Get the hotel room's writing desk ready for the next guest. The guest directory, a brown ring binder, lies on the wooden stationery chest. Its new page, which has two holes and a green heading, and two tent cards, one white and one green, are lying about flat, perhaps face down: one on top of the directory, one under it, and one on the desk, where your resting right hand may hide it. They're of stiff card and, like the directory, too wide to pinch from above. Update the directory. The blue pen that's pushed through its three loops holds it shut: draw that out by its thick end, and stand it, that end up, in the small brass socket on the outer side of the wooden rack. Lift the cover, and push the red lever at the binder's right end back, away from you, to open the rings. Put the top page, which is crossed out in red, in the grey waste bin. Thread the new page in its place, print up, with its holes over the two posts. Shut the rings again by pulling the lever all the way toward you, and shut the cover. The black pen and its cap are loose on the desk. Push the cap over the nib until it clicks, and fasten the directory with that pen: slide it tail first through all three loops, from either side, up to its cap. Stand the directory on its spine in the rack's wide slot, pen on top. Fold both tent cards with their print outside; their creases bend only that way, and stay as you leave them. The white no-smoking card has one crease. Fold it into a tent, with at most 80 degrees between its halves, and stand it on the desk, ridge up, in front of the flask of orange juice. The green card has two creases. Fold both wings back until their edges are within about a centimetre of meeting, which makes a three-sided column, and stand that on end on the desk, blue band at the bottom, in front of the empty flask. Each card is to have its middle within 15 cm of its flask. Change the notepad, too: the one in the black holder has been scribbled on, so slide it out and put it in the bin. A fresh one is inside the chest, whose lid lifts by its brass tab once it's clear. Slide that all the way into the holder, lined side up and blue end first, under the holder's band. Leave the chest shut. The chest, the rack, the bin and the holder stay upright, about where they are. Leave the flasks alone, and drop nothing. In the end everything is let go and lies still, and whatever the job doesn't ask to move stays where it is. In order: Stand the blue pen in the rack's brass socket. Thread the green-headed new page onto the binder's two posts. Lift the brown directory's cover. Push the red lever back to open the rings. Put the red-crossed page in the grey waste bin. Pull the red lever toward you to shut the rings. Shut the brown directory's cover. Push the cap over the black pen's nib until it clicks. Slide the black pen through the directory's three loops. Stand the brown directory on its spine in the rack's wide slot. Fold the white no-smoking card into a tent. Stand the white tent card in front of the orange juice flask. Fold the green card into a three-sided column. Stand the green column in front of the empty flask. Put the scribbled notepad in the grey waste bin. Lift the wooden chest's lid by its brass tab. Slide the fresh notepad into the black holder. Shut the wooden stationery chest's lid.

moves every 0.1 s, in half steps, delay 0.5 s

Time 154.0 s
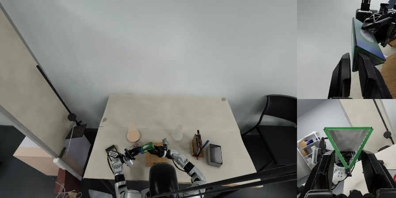C547 R497723352405473512498547588034e571736312 L488724352587470539546579459011e461749295

L450518485
L438520478
R541498526495514473490 L453512482
R585496553494528446490 L476502493
R621502568489536431490 L493498499e480490495
R624510565488536432490 L497498500e479488493
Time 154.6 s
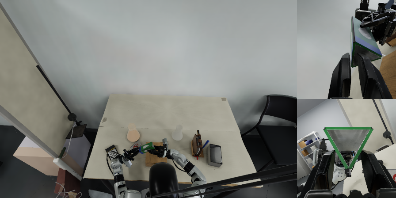C547 R497723352405473513498547588034e572735312 L485725351587470539545579458011e460748294

R629538562487536437490 L500500500
R636558561487536439490
R635582554487540437490
R634594549489540431490
R616606535488542427490
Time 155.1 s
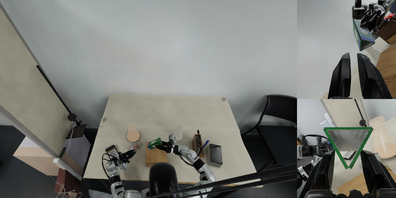C547 R512724361405506529529545585034e582725312 L479727348587470539546579459011e457747293

R606610528489544422490
R577604516491534441490 Le489492497
R551594508495520459490 Le487492496
R530564507498510479490
R523536508500508489490
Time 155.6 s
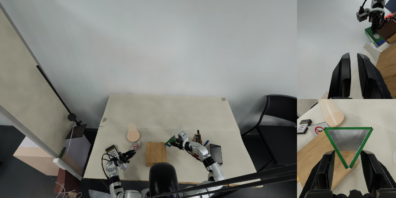C547 R539739372430551550568528568034e588714309 L479727348587470539546579459011e455746293

R516518507501506496490
R513516504
R510512504
R509506506
R510502504
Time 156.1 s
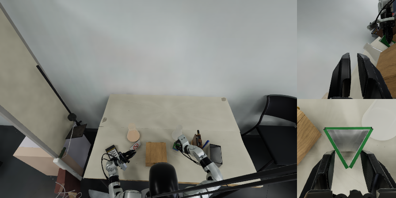C547 R551758374459573556584505554034e587717310 L479727348587470539546579459011e454745293

R511502503
R511502503
R510502504
R507502501
R506502500
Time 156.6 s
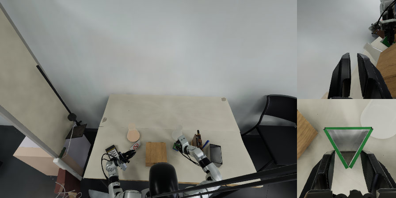C547 R551760374460572556584505553034e586718310 L479727348587470539546579459011e454745292

hold
hold
R501502499500500500523 L486512500487488502540
R501502499500500500523 L472524500473476499540
R499498501500500500516 L455538503458462500540
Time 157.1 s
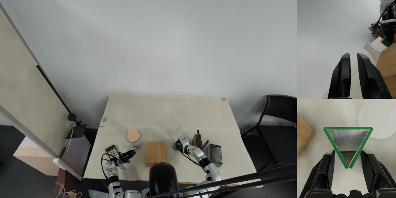C547 R552760375461572557585504553034e587718310 L479727348587470539546579459011e454745292

R497494503 L444540506449452498535
R503484494 L438544509445446494523
R508476483 L436542511446444486509
R515450467 L437536513454442475500
R516432455 L437534513459442465500
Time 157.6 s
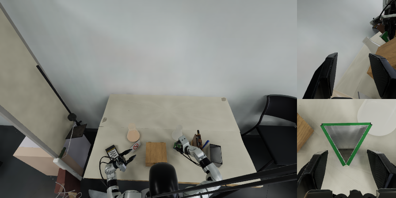C547 R553761374462573557585504552055e587718309 L475731348583474550551573454050e453745286

R515432459 L439532513467440457500
R504444467500496506500 L442532511468440452500
R494468480500496506500 L444534509470438454500
R493486490 L446536509466438458500
R491496494 L451542510461436465500
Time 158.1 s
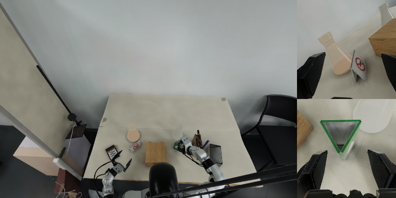C547 R557756371464574557586502551056e589715307 L462742349553495584576546455078e453743267

R494500497 L455546509457436469500
R494500497 L459550508453436477500
R497500497 L459550505449436481500
L459554502445438482500
L458556498443436481500
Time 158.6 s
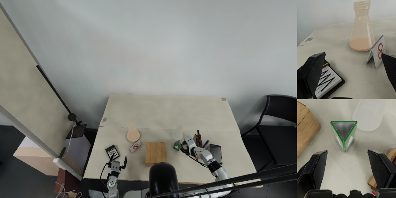C547 R559747366463573558585502552056e593709302 L450749352509507599599509491078e459745262

L465550493452448486500
L473546488460462489500
L480530486476480496500
L491516492489490497500
L499504496
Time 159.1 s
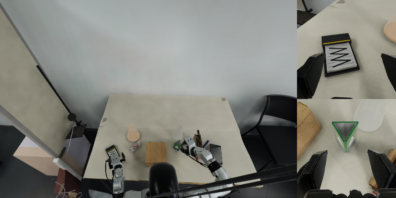C547 R558747366462573557585503552056e593709301 L441758356467540585592496538078e462750274

hold
L503498503
L503498503
L503498503
hold
